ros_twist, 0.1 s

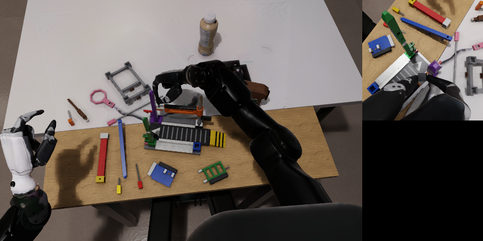R 543 98 159, -31 40 -86, 83 56 -3, 11, tips -1 98 169, -1 133 177, -14 100 120, -32 100 120, -50 102 118. L 420 342 322, 80 -60 2, 36 50 79, 26, tips -1 100 164, -4 143 174, 7 102 116, 26 106 115, 44 111 111. Camera 117 64 872, 44 -3 -90, -8 -100 0

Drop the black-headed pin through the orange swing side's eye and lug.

right_twist: {linear: {x: 0.001, y: -0.001, z: -0.015}, angular: {x: 0.00, y: 0.00, z: 0.00}}
right_gripper: {position: 0.000}
right_thumb: {thumb_x: 0.000, thumb_y: 0.000, thumb_z: 0.000}
right_index: {index_x: 0.000, index_y: 0.000, index_z: 0.000}
right_middle: {middle_x: 0.000, middle_y: 0.000, middle_z: 0.000}
right_ring: {ring_x: 0.000, ring_y: 0.000, ring_z: 0.000}
right_little: {little_x: 0.000, little_y: 0.000, little_z: 0.000}
left_twist: {linear: {x: 0.000, y: 0.000, z: 0.000}, angular: {x: 0.00, y: 0.00, z: 0.00}}
left_gripper: {position: 0.030}
left_thumb: {thumb_x: 0.000, thumb_y: 0.000, thumb_z: 0.000}
left_index: {index_x: 0.000, index_y: 0.000, index_z: 0.000}
left_middle: {middle_x: 0.000, middle_y: 0.000, middle_z: 0.000}
left_ring: {ring_x: 0.000, ring_y: 0.000, ring_z: 0.000}
left_little: {little_x: 0.000, little_y: 0.000, little_z: 0.000}
